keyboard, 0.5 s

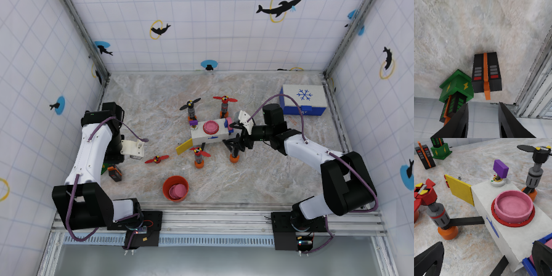R 71 794 465, -87 42 24, 29 6 96, 75. L -347 796 365, -23 97 -3, 13 0 -99, 25. Camera 950, -2 87 49, 100 2 0

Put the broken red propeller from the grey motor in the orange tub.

R> a28 f1 s52 i3 e12 j2 x8 L> d70 r9 w15 e8 l3 z7
